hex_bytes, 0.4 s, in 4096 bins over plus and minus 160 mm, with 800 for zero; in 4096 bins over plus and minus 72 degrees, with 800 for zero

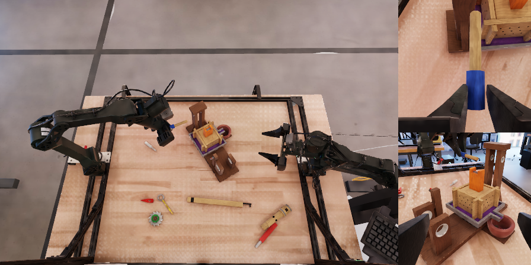R 239 862 356, -95 20 24, 25 0 97, 78. L -132 876 436, 44 87 21, 42 1 -91, 16. Camera 1043, -1 90 43, 100 1 0

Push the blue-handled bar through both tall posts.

8008008008008008000349087F483C83E7FC7ADFFF
